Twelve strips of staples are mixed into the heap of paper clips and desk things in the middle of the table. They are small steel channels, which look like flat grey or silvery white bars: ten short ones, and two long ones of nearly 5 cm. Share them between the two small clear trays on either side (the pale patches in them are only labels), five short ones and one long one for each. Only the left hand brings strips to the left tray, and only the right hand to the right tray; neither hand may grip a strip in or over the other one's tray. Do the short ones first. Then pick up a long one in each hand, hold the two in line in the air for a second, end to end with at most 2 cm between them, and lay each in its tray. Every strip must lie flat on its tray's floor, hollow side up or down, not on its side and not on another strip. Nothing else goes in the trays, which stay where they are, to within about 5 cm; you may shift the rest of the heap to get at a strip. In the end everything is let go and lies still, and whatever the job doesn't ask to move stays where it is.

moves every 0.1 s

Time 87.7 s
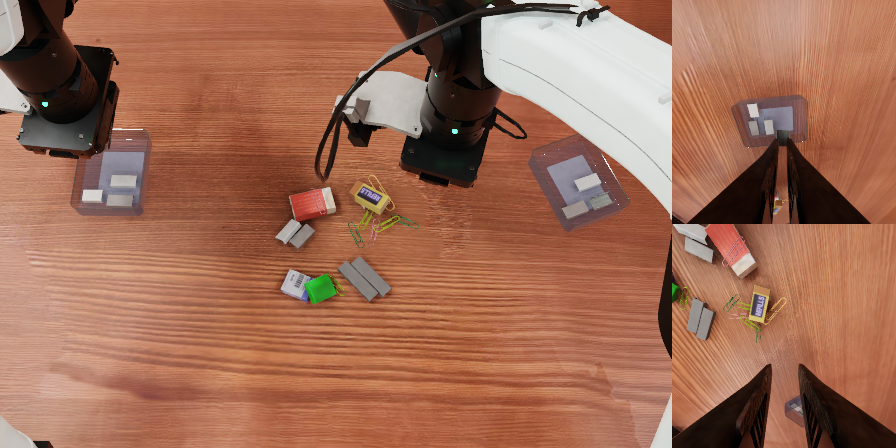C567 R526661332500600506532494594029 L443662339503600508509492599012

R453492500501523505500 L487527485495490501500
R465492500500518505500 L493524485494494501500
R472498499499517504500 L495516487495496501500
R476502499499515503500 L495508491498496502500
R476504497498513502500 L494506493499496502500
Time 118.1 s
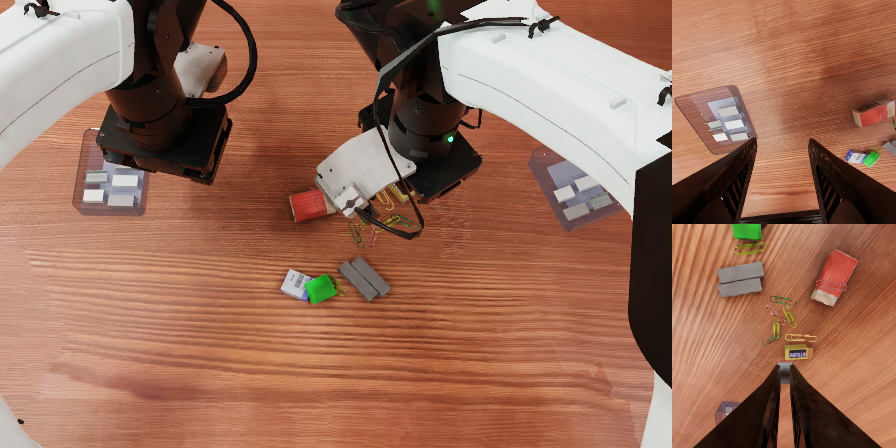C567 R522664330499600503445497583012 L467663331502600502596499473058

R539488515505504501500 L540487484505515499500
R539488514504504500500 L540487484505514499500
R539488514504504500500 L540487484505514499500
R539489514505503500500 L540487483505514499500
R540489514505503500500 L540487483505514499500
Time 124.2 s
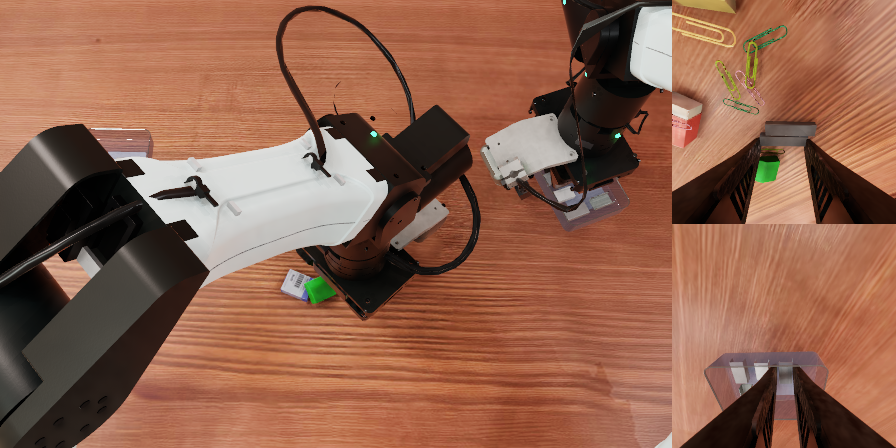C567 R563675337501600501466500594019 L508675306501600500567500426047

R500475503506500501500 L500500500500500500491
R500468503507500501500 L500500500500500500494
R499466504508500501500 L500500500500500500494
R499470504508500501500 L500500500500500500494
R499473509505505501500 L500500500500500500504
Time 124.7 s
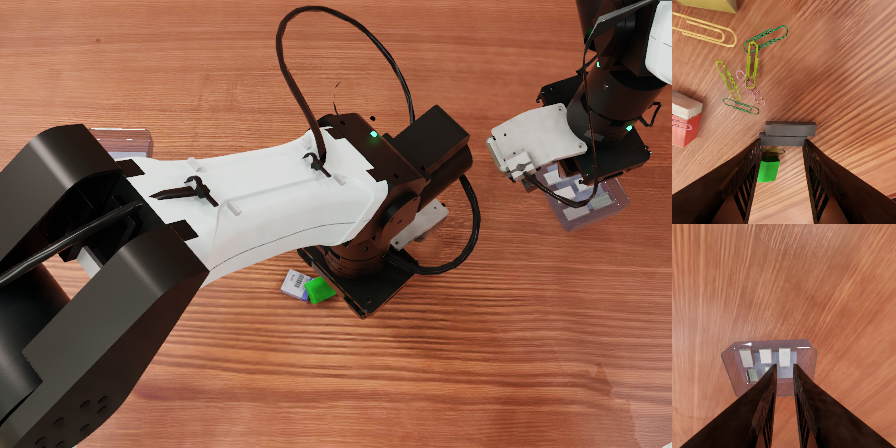C567 R563669337501600505466496594019 L508675306500600500568500426046

R498474513502510501500
R498477515502517501505 L501492500501500499500
R498485512503522501505 L501485501502500498500
R500494503500525501500 L502476501503500496500
R500496501500526501500 L503467502505500495500
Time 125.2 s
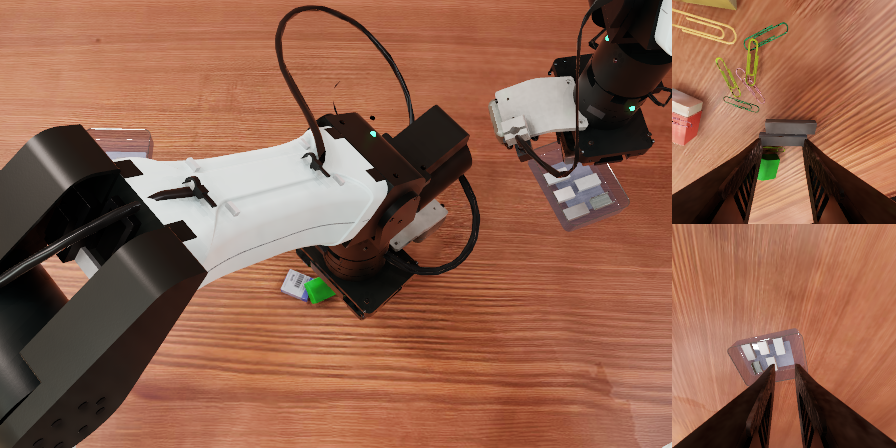C567 R563664338501600504488496599023 L508674306500600500568500426046

R500495502500527501500 L508458506505500495500
R500494503500528501500 L513453510504500496500
R500494503500528501500 L521458502504500495500
R499494504501528501500 L526465490504500495500
R499493503501528501500 L524482477502500496500
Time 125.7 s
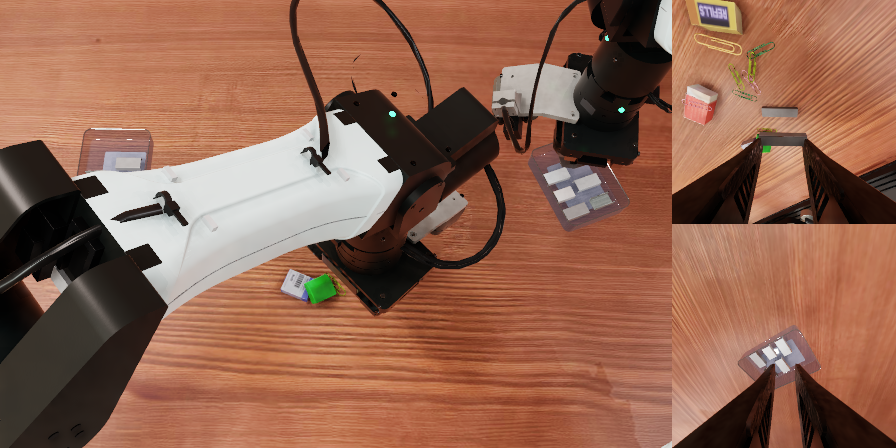C567 R563664337502600501521498598023 L511665303499600500567500426046

R499493503501528501500 L524491476502499496500
R499493504501520501500 L516491486502498496500
R499493505502518501500 L507501492501498497500
R499493505502517501500 L500508496500498499500
R499494504501516501500 L497512495
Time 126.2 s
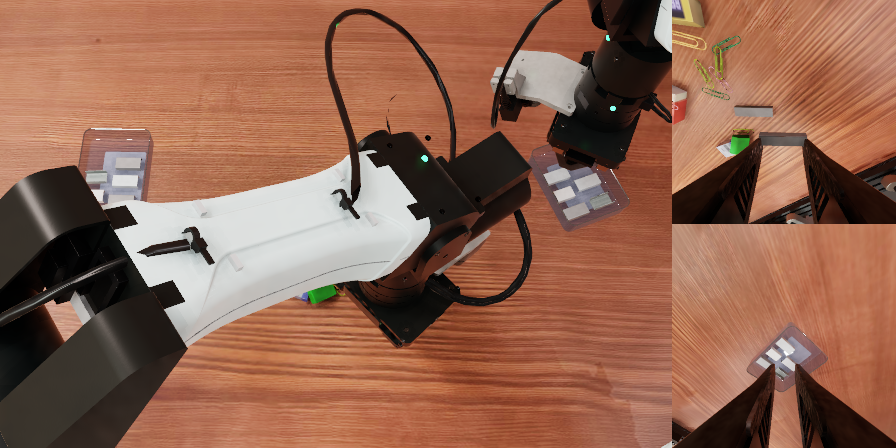C567 R564663336502600500545499589023 L515667298501600501567500426046

R499494504501513501500 L498510496499500501500
R499493505502512501500 L497511495
R499494505502511501500 L498511496498500502500
R498494505502510501500 L497511495
R498494504501509501500 L498510496
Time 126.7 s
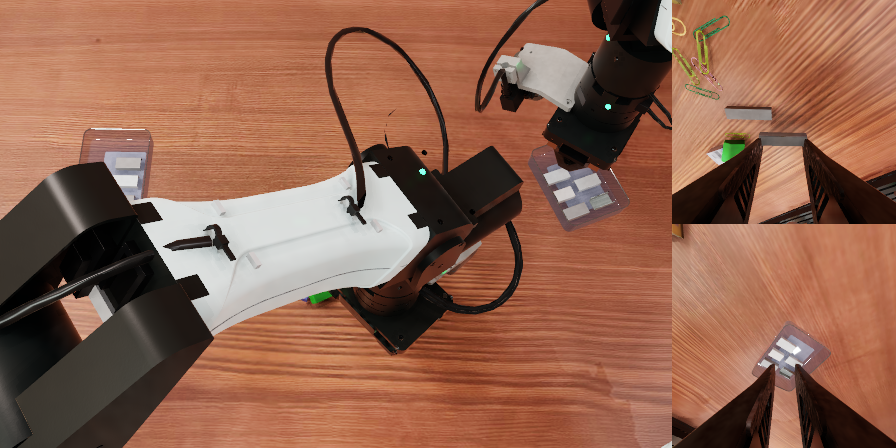C567 R564663336502600499556499583023 L514671297499600499568500427046

R499493504501508501500 L498508496
R499493505502508501500 L498508496499500501500
R498494506502507501500 L498507496
R499494505502513501500 L499505497
R499493504501518501500 L500502497
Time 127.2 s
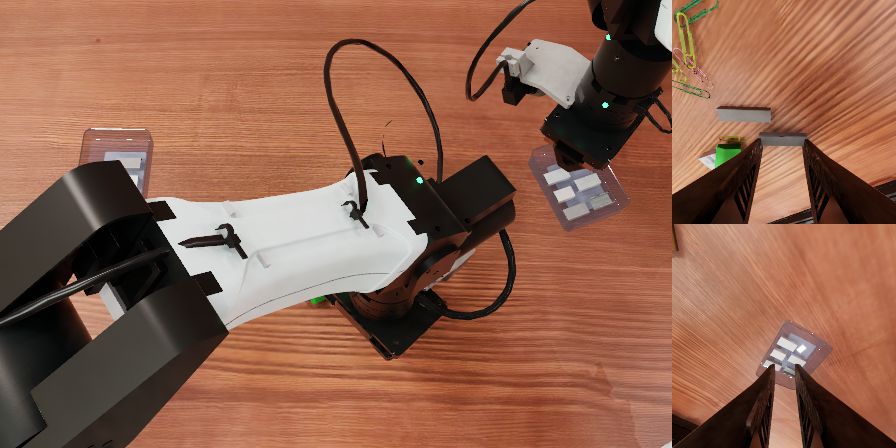C567 R564663335502600498566500575023 L513674296497600499568501427046

R499493504501515501500 L501500498
R498494505502510502500 L501500498
R498494506502505502500
R498495505502503501500
R499494506502502501500 L500500499499500500514
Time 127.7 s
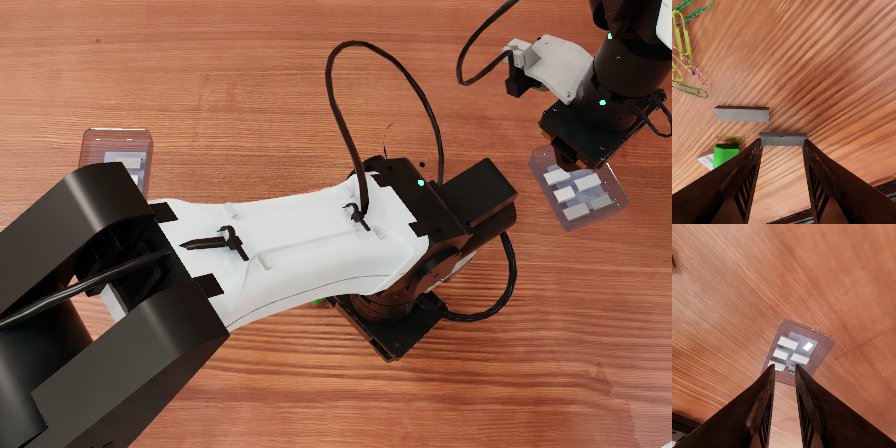C567 R564663335502600498573500568023 L513674296497600498568501427048

R499494505 L500500499500500500509
R499495505
R499497502
R500498501
hold
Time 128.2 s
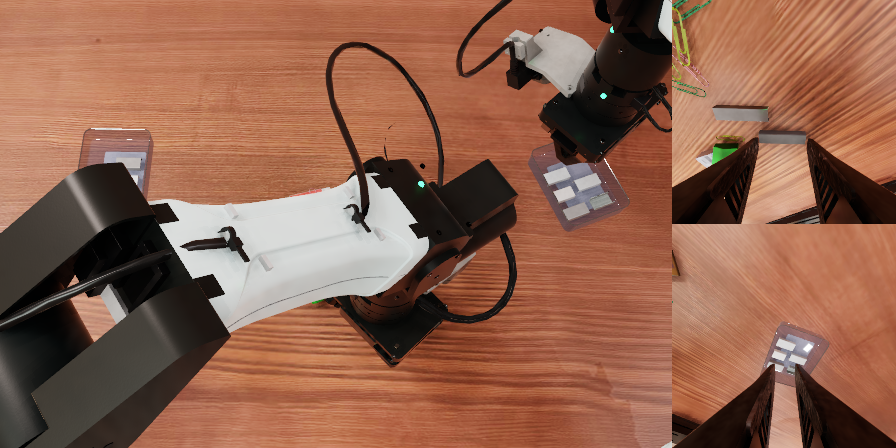C567 R563662336501600499574500567023 L513675296497600498568501427055

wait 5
L501492501501500498500
L502485501502501497500
L502476501503501495500
L502467501504501494500
L507465505502496494500
L512469509500492495500
L514475511498485494469
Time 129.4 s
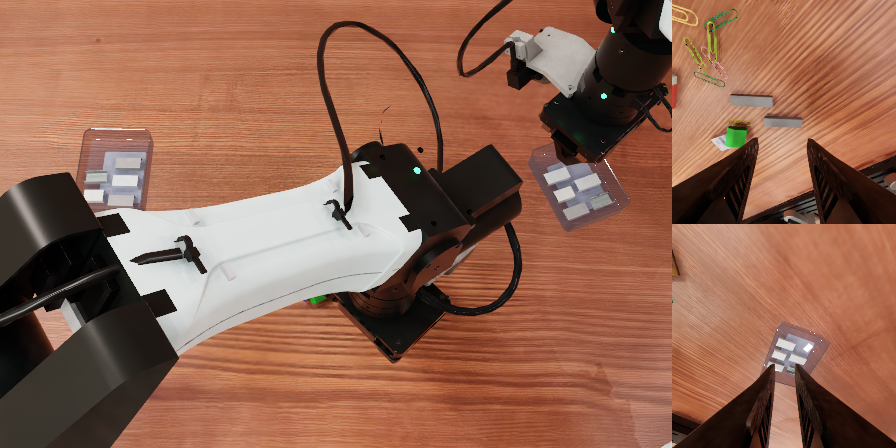C567 R563662336501600499574500567023 L514667296500600500570500429047

L512479510497480493469
L506486507494476494486
L503488509493473493500
L503488511493473492500
L503489510493473492500
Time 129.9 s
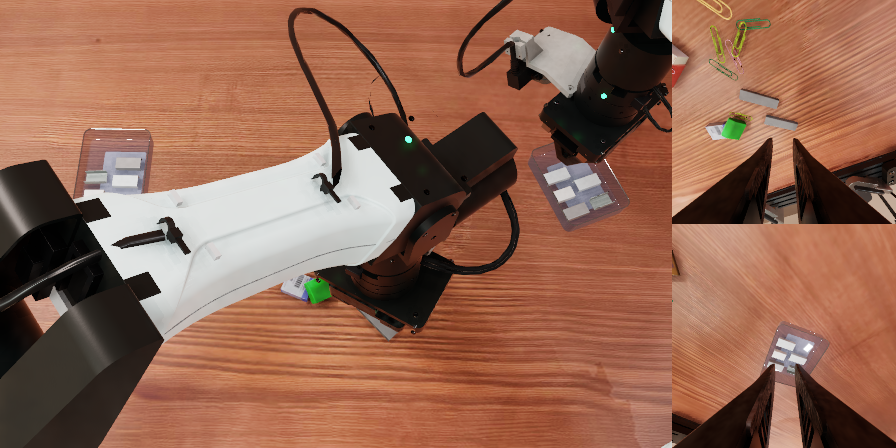C567 R563662336501600499574500567023 L514665297504600495586494449024

L501491509493473492500
L500494508493473492500
L499497506493472492500
L496500502493472493500
L497497501491457496500
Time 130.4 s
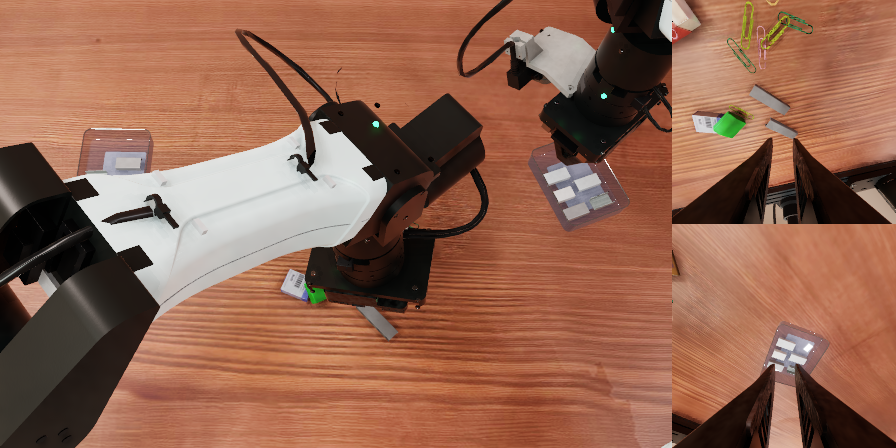C567 R563662336501600499574500567023 L513667299512599489598486485024

L499491502489441499500
L501488504488428501500
L502487505487421503500
L500492504490441502500
L499495503494463500500
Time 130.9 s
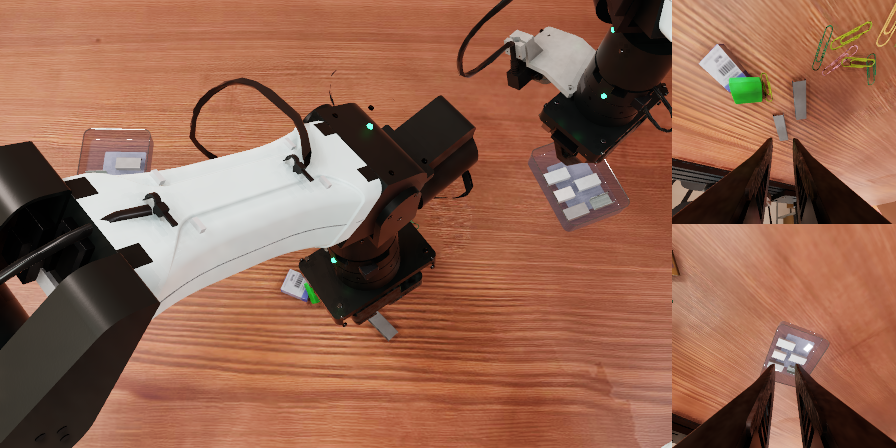C567 R563662336501600499574500567023 L513668298514598488584495554024

L498498503497481499500
L497500502498490499500
L497501502499494499500
L497502502499496499500
L496503501498497499500
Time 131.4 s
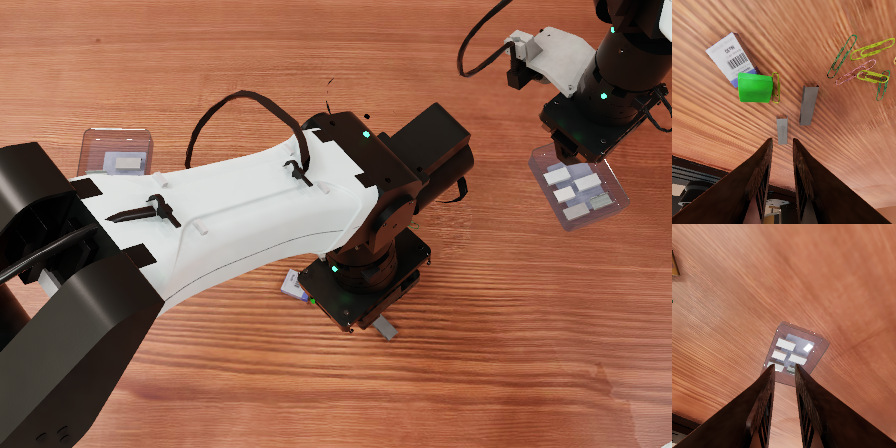C567 R563662336501600499574500567023 L512670298515598488575497566024

L497501502
L497500502
L498499503
L498499503
L498499503
L498499503
L498499502
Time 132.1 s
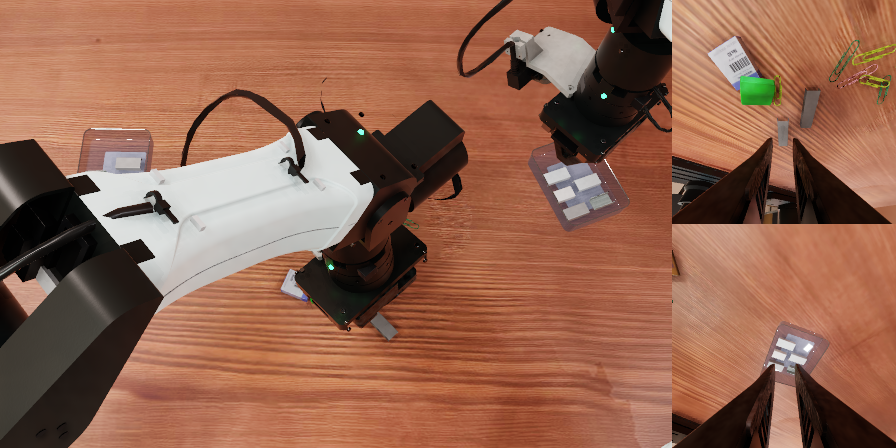C567 R563662336501600499574500567023 L512670299516598487574497567024

hold
hold
hold
hold
L500507500499499501500
L501515500
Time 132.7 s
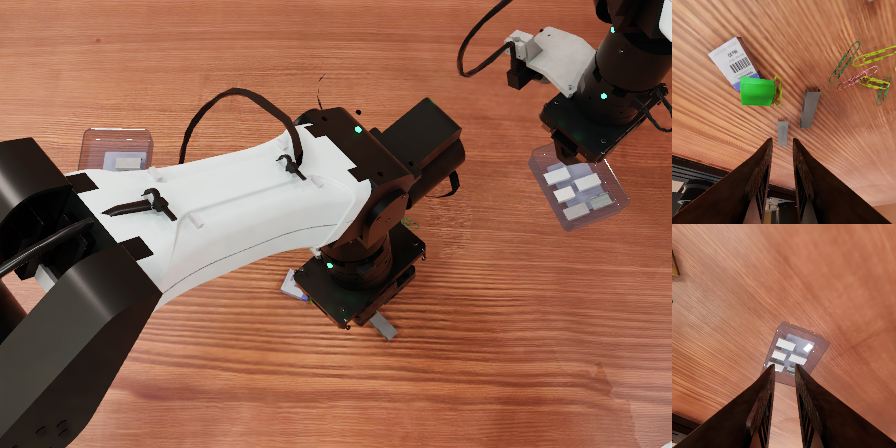C567 R563662336501600499574500567023 L512670299516598487574497567024

L500517500498499502500
L498516498497500503500
L499510498
L500505499
L501503500
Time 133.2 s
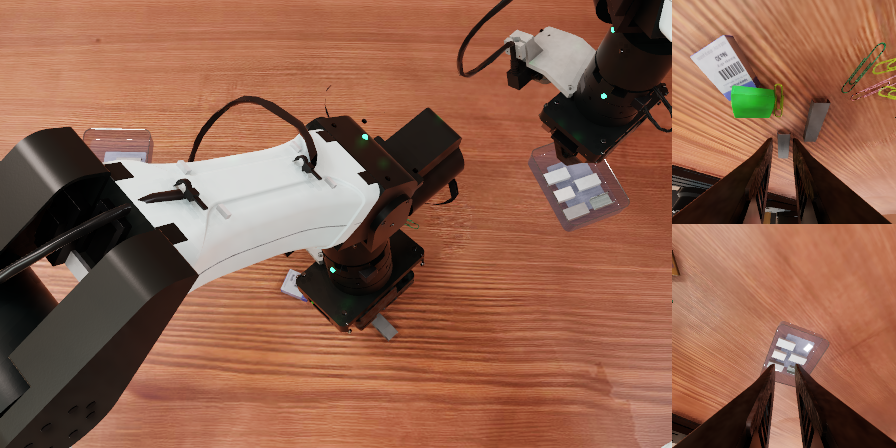C567 R563662336501600499574500567023 L512674298514598485574500568024

L501502500
L501503500
L501503500
L501502500
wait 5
L501500500500500500483
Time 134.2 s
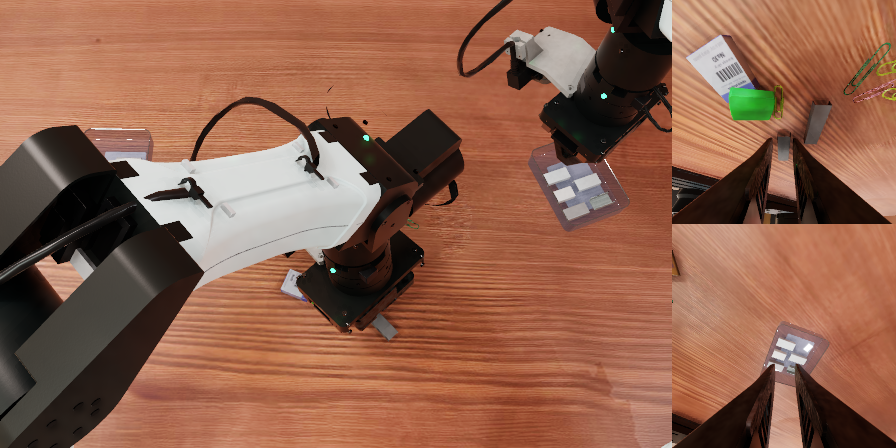C567 R563662336501600499574500567023 L512675298514598484574500568024

L501500500500500500483
L501500500500500500493
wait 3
L501492501502500498504
L502485502503500497500
L502476502504500496500
L502467502506500494500
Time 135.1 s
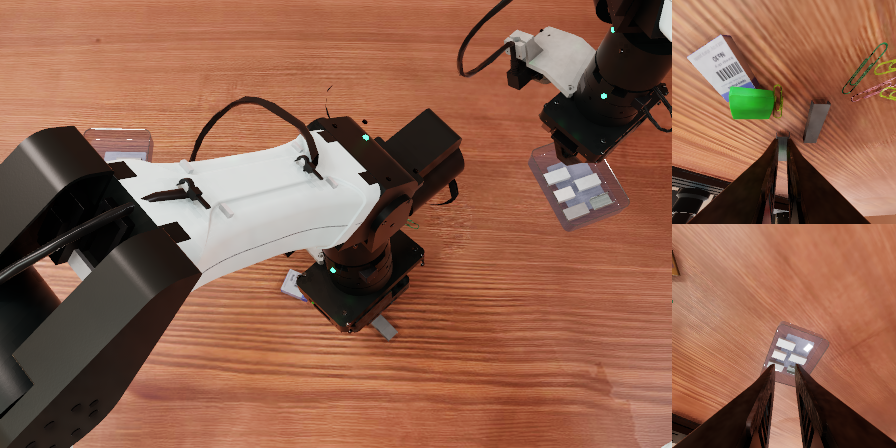C567 R563662336501600499574500567023 L512674299515598485573499568012

L505458507505498494500
L506455511504496496500
R487493499502500500500 L496462518503492497500
R475486498504500499500 L485467524504489496500
R465487493503500499500 L472474525504487497500
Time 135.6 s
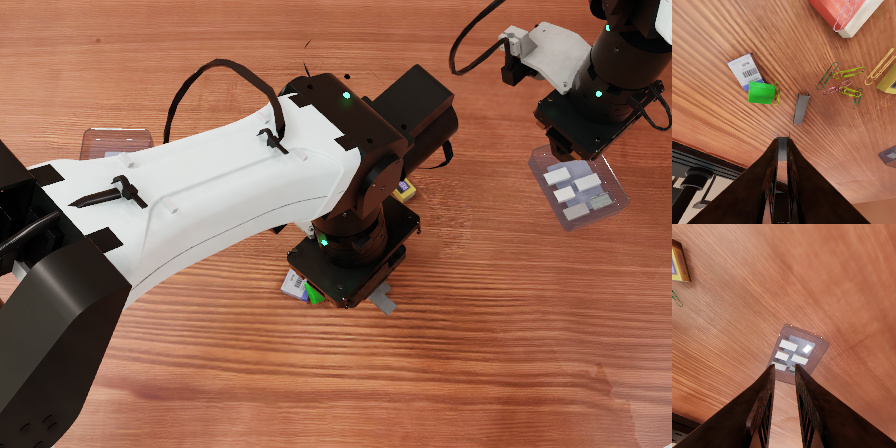C567 R560659336501600502574498568023 L510664303517598488568497574012

R459493487 L469477525504487497500
R461501483499502498500 L466482522503487498500
R463506478497504497500 L463487519502488499500
R464509475495504496500 L461490517501488500500
R466510472494504496500 L461490516501489500500
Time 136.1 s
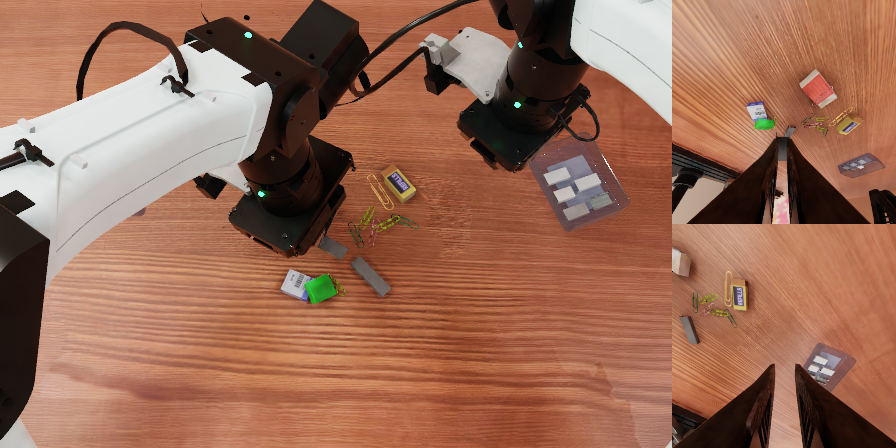C567 R542656332501600503572497569023 L497661314521598493552495585012

R466511473494504495500 L461490516502489500500
R467512473494504495500 L462490515502490500500
R466513475495504495500 L462490515502490500500
R465514477495505495500 L462491515502491500500
R465515478494505495500 L462490516503491500500
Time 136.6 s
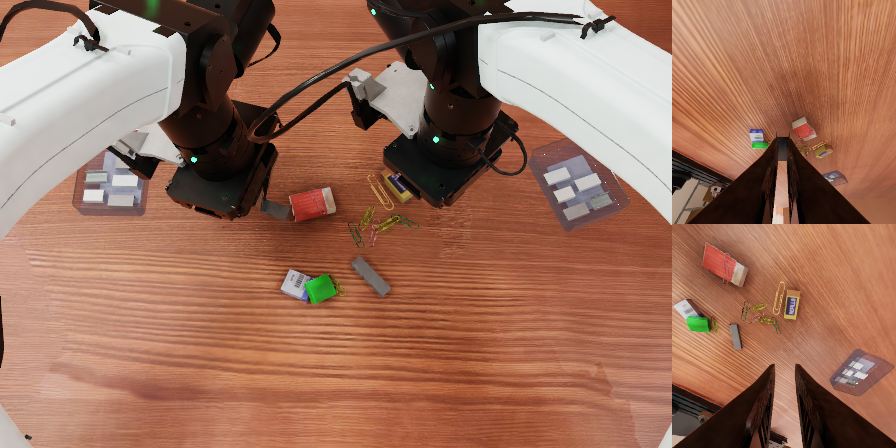C567 R528656323503600499572499569023 L484660322521598496537496593012

R464516479494504495500 L462490516503491500500
R464517479495504495500 L462490517503491500500
R464517479495504495500 L463490518502491500500
R475515484495504496500 L476490514503495500500
R483521486494504495500 L479493514502495501500
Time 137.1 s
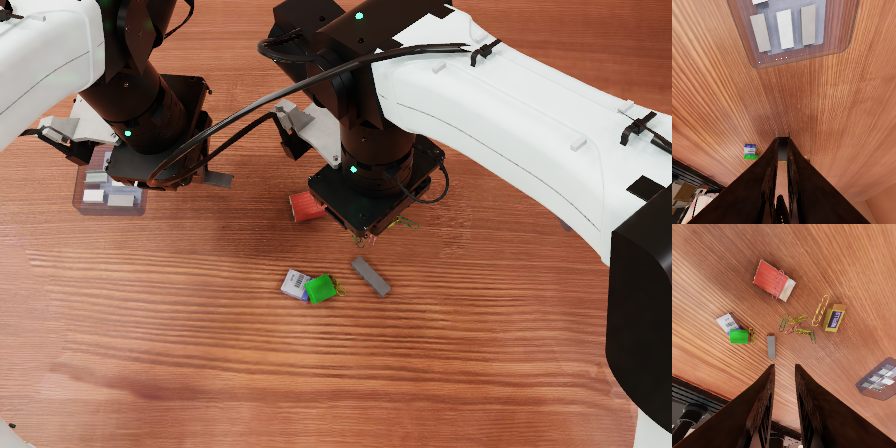C567 R513658316507600495573499569023 L469659329522598501521495598012

R488526486494504495500 L479496512501495501500
R489529485493502494500 L476497513501494501500
R492525487494501495500 L482496509501497501500
R496523490495501496500 L485498506500498501500
R499521493496502497500 L486500505499498501500
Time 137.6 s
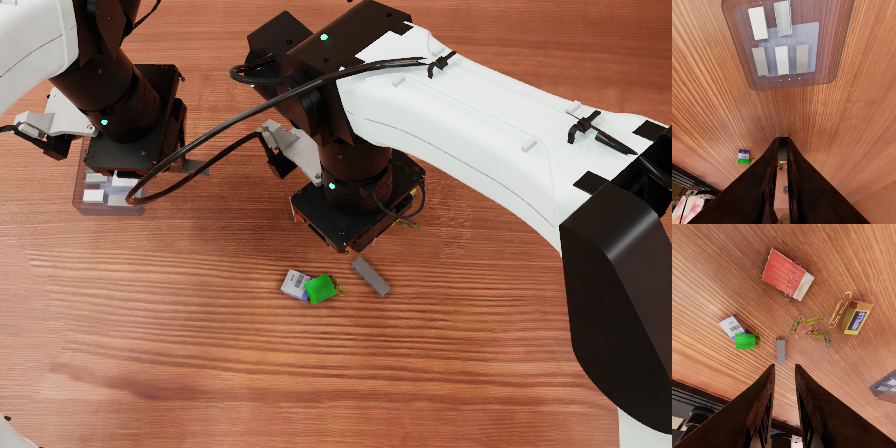C567 R510662313510599491574499567023 L463660332522598501513496599012

R500522492496501496500 L485501504499498501500
R501524491495501496500 L487501504499498501500
R503526490495501495500 L488499503
R503526489495500495500 L489499503499499501500
R505527488494500495500 L488499503499499501500
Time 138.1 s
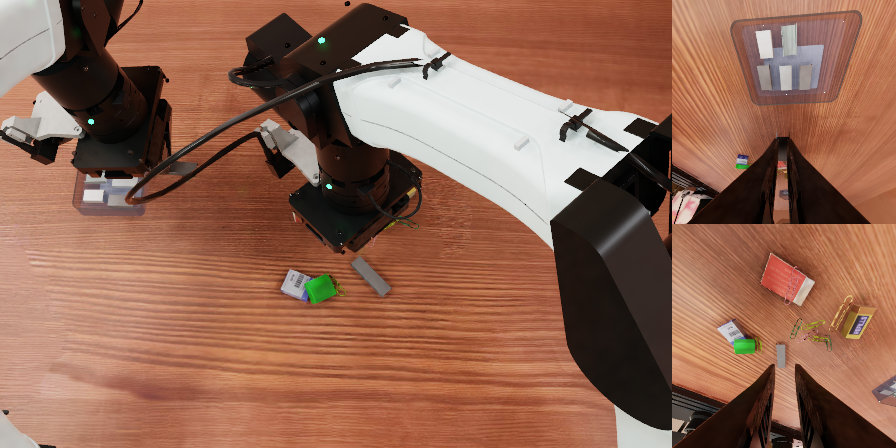C567 R510664314509599491574499567023 L460662333521598499509499600012

R505527487494500494500 L489500504
R505525487494500495500 L491498503
R504523488495500495500 L494496503
R504521488495500495500 L495495503
R504520489495500495500 L495495503
R504520489495500495500 L495495503
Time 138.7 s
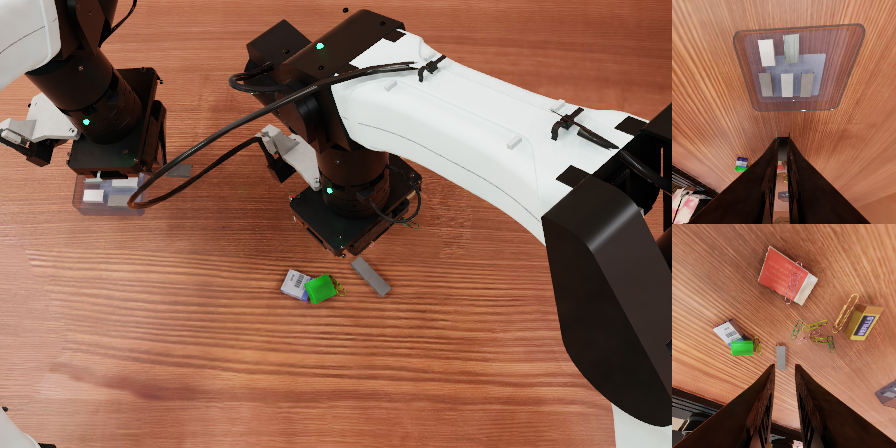C567 R510666313510599490574499567023 L458663333521598498508500600012

R504520489495500495500 L495495503
R503517490496500496500 L496495503
R502509495 L498496502
R500503498 L499498501
hold
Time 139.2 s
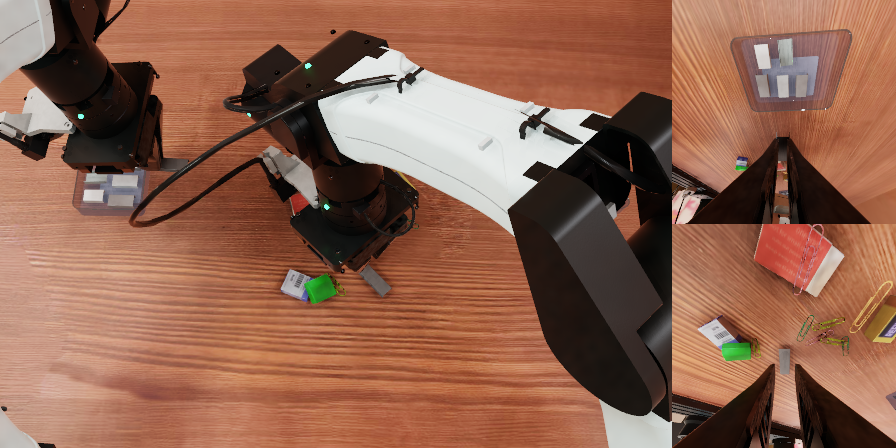C567 R511670310514598486574499567023 L458662334521598499510499600012

hold
R500508499499500499500
R501515499498500499500
R501516498497500498500
R502513498497500498500
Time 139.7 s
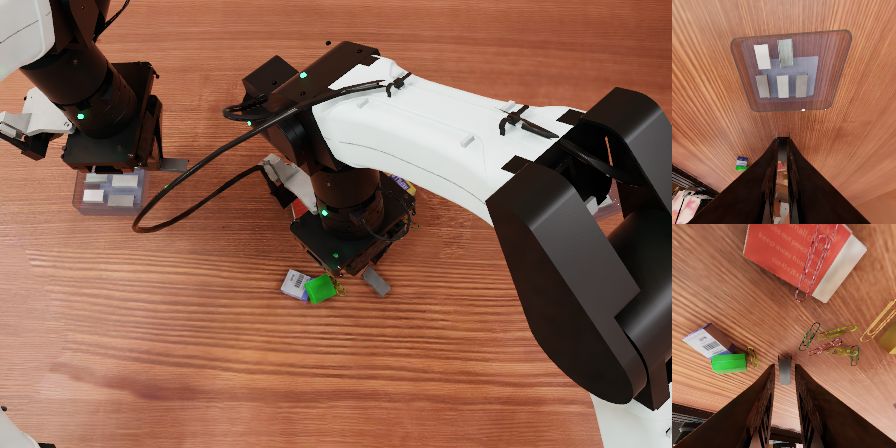C567 R511674310515598484574499567023 L458662334521598499510499600012

R500506500
hold
hold
hold
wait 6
R499499501501500501485
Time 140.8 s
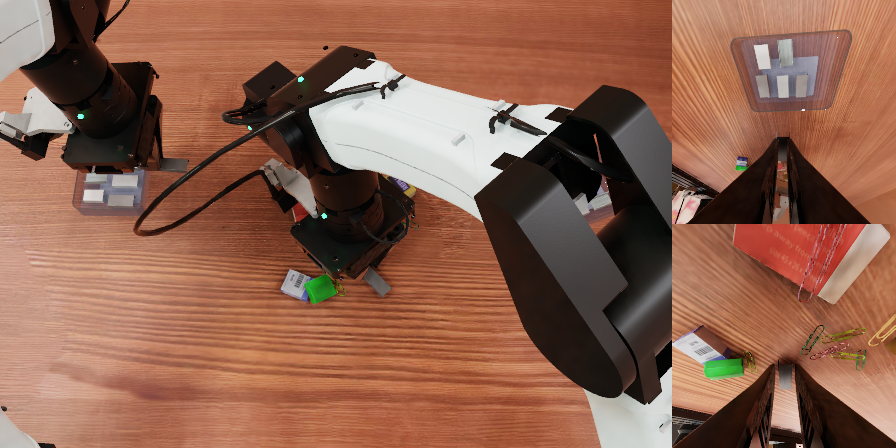C567 R511676310516597483574499567023 L458662334521598499510499600012

R499499501501500501485
R499499501500500501494
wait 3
R499492501502500502500
R499485501503500503500
R499476501504500504500
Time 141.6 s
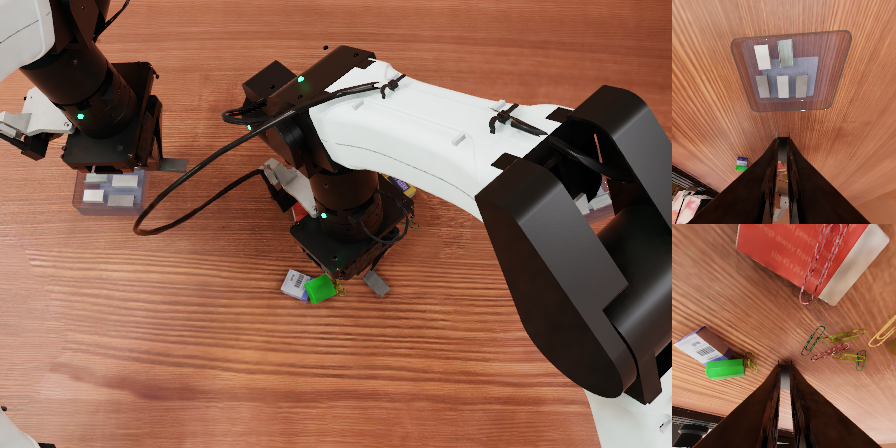C567 R511675310515597483575500567012 L458662334521598499510499600012

R499467502505500505500
R496462507505505505500
R494460511503509505500
R492465519504516506500
R495469523504522507500
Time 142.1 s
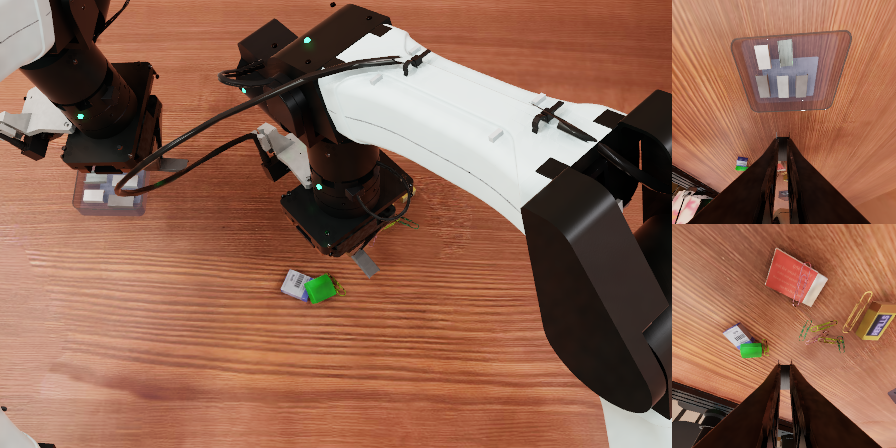C567 R508665313508599485580503561012 L458662334521598499510499600012

R499476525503526507500
R500480527502527507500
R498484527502527507500
R497487527501527506500
R498492526501527505500
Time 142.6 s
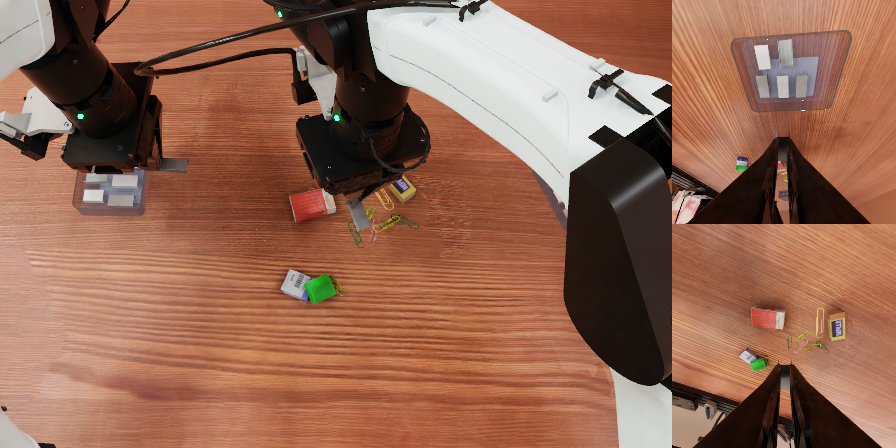C567 R508659323495599487593510535012 L458662334521598499510499600012

R498496527501527505500
R498498527501527505500
R498498528501528505500
R499501527500528504500 L512499503500497500500
R500505526500528503500 L524500506500496500500
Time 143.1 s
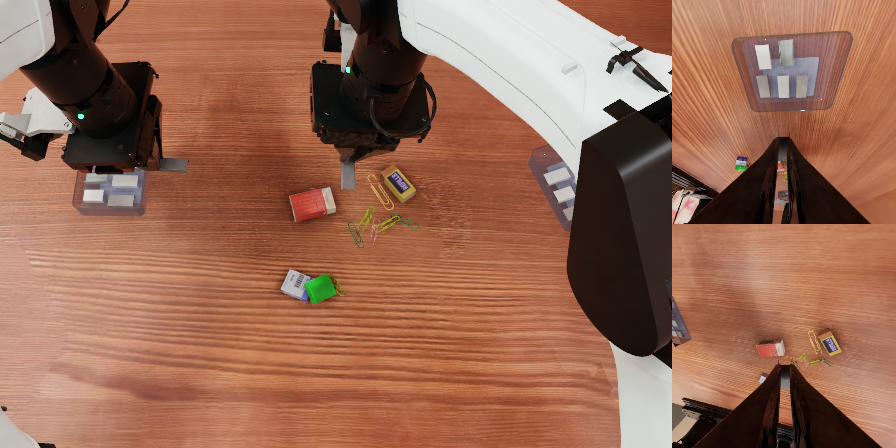C567 R507659334483598494598517501012 L458662334521598499508500600012

R502511523499529502500 L534499509500494499500
R503515521498529501500 L542499511500494499500
R504511513492545499500 L542501514500493499500
R505508505486560498500 L542505514499492498500
R504503502485568498500 L539509512498493499500
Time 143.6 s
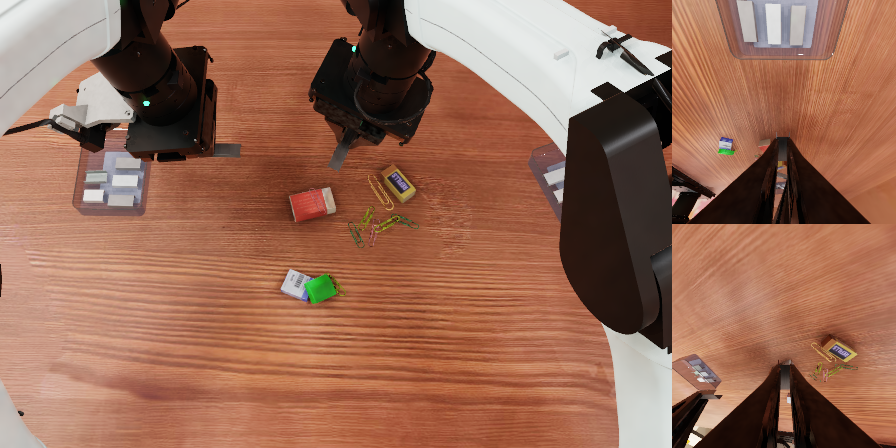C567 R506663339479598497590518461012 L471659336522598501503498600012

R503501503486566498500 L534510510497493499500
R504501503488558498500 L530509509498494499500
R504501503492541498500 L521509507498496499500
R504501503493535498500 L518509506498497499500
R504501502494531498500 L518510506
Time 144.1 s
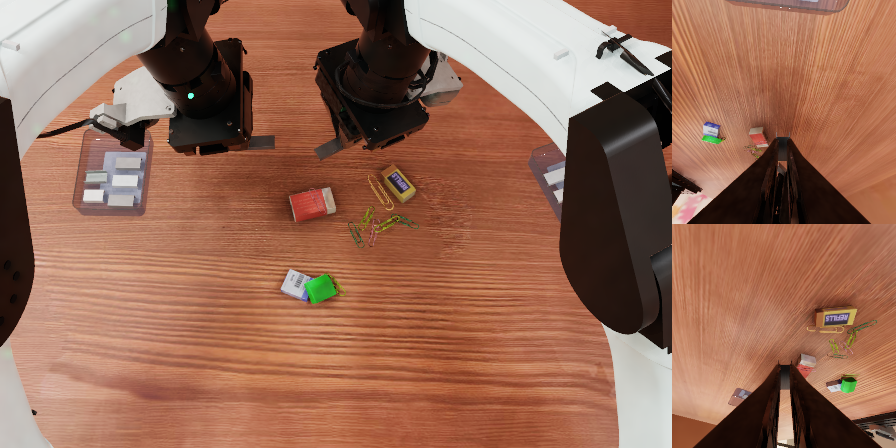C567 R506663339478598497546508412012 L480660338522597502496499600012

R504501502494529498500 L519510506499498500500
R504501502495526498500 L519510505
R504501502495524498500 L518510505
R504501502495523498500 L517510505499499500500
R504501503496522498500 L516510505
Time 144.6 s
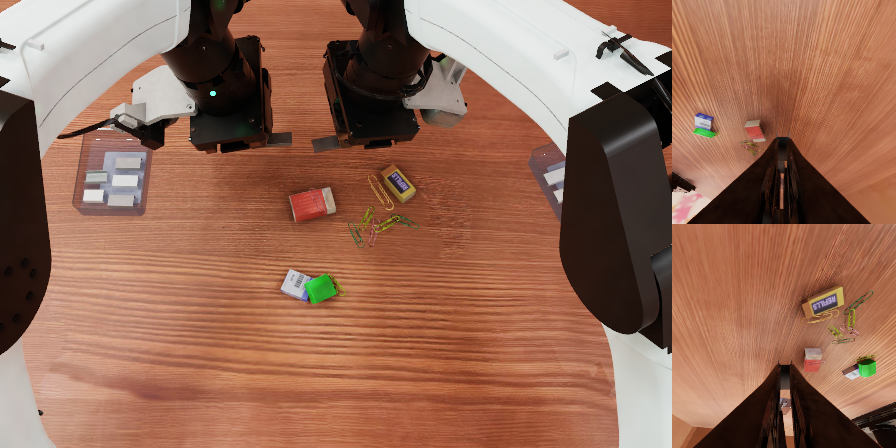C567 R505663339478597497519501402012 L484660339522597502494499600012

R504501503497518498500 L514510505
R504501503498512498500 L512510504
R504501502499508498500 L510510503
R504501503500505498500 L509510503
R504501502500504498500 L509510503
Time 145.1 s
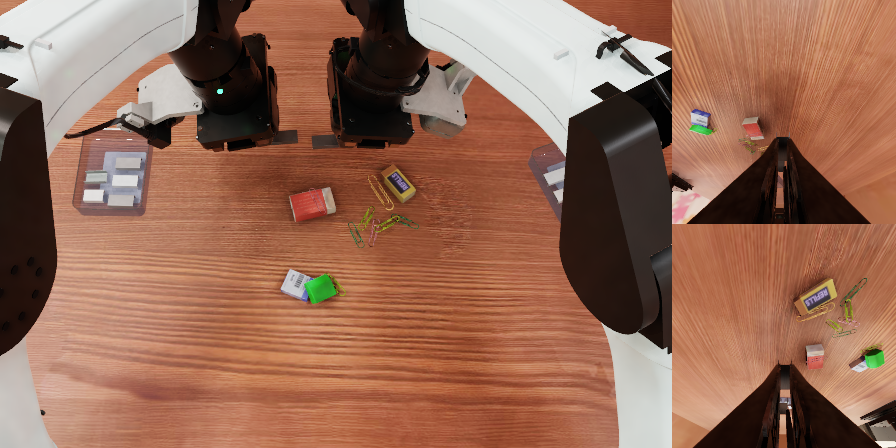C567 R505663339478597497508499400012 L485660340522597503493499600012

R504501503500503498500 L509510503
R504501503 L507509501
R504501502 L504505501
R503500502 L502501501
R502500502
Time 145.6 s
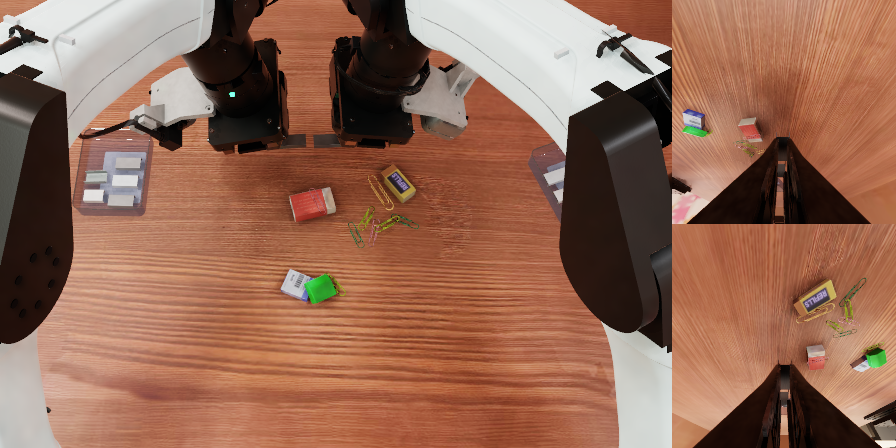C567 R505663339478597497506498400012 L487662340522598501494500600012

R502500501
hold
hold
hold
hold
hold
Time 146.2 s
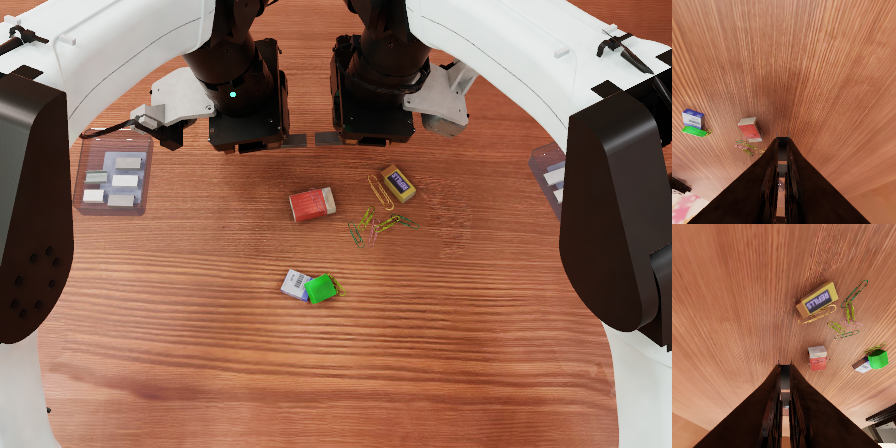C567 R506663340479598498505499400012 L487662340522598502494500600012

hold
hold
hold
hold
hold
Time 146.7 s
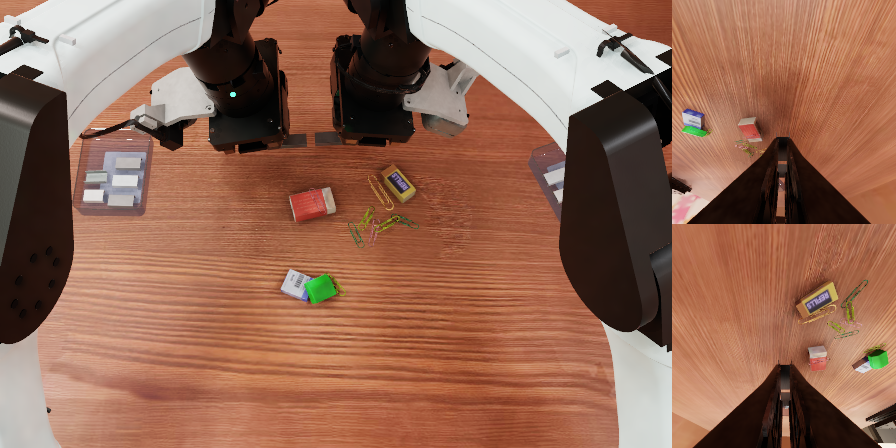C567 R506663340479598498505499400012 L487662340522598502494500600012

hold
hold
hold
hold
hold
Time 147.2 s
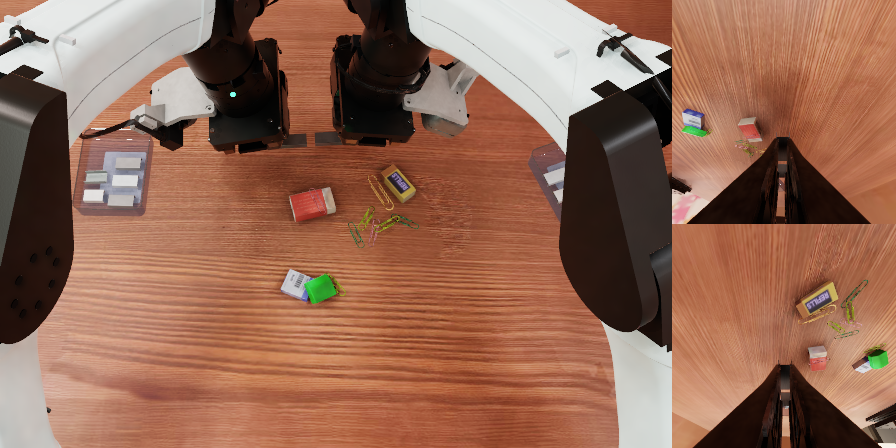C567 R506663340479598498505499400012 L487662340522598502494500600012

hold
R510492504502498501500 L490493505502500499500
R519484509505497503500 L480486510505500498500
R530483509506495503500 L470484511506501498500
R534481506506493502500 L461483511507502499500
